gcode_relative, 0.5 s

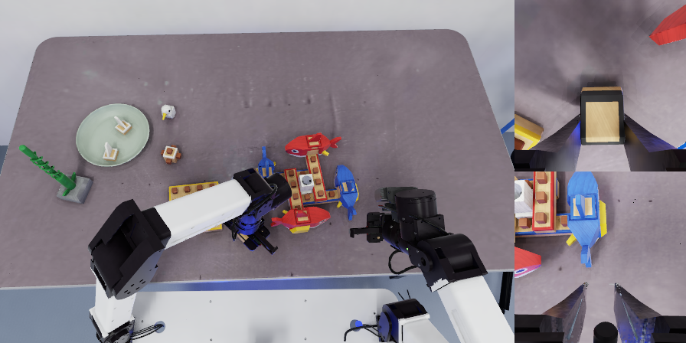R 214 -261 127, 49 9 -87, 7 -100 -7, 22. L 203 30 27, -11 9 -99, -71 -70 2, 31. Camera 2 5 866, 41 -1 -91, 0 -100 1

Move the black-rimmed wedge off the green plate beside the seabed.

T1 G91 G1 X0.0 Y0.0 Z0.0 A0.0 B0.0 C0.0 S22.0
T2 G91 G1 X-0.4 Y-0.1 Z-0.9 A0.0 B0.0 C0.0 S0.0
